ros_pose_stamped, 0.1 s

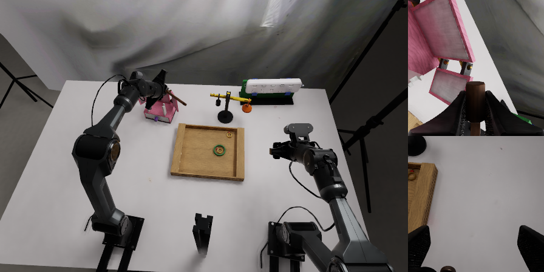R 269 -281 215, 59 5 -81, 6 -100 -1, 85. L 517 188 209, 65 -26 -72, 58 -44 69, 16. Camera -119 -6 930, 51 2 -86, 5 -100 0
right_pose: {position: {x: 0.2692, y: -0.2805, z: 0.2148}, orientation: {x: -0.951, y: -0.027, z: -0.309, w: 0.016}}
right_gripper: {position: 0.0847}
left_pose: {position: {x: 0.5173, y: 0.1879, z: 0.2092}, orientation: {x: 0.813, y: 0.445, z: 0.241, w: 0.290}}
left_gripper: {position: 0.0162}

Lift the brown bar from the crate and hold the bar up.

right_pose: {position: {x: 0.2692, y: -0.2804, z: 0.2149}, orientation: {x: -0.951, y: -0.028, z: -0.309, w: 0.016}}
left_pose: {position: {x: 0.5182, y: 0.1874, z: 0.2102}, orientation: {x: 0.813, y: 0.443, z: 0.243, w: 0.291}}
left_gripper: {position: 0.0000}
